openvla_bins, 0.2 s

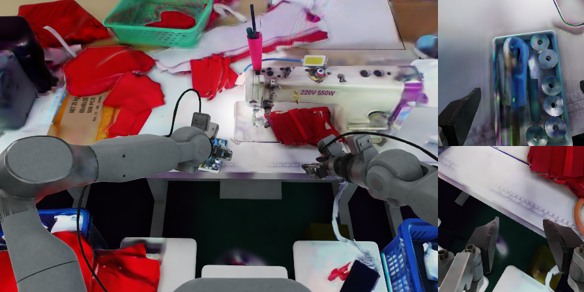R 248 47 1010, -28 0 96, 88 -41 25, 47. L -22 20 1156, 15 9 99, 96 21 -16, 92. Camera 990, -2 -56 -83

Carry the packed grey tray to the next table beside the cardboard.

128 128 128 128 128 128 118 128 131 132 128 128 128 234
